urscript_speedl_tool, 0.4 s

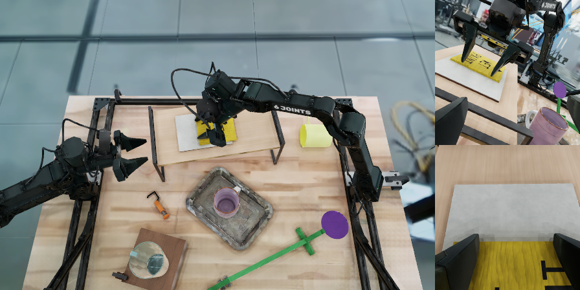R -67 903 484, -71 70 -11, -16 0 99, 61. L -228 862 388, 96 1 26, 24 -45 -86, 81. Camera 1072, -1 91 43, 100 1 0

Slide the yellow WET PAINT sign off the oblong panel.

speedl(in_tool([-0.038, -0.002, -0.036, 0.00, 0.00, 0.00]), a=5) # right
rq_move(65) # right
speedl(in_tool([0.000, 0.000, 0.000, 0.00, 0.00, 0.00]), a=5) # left
rq_move(0) # left
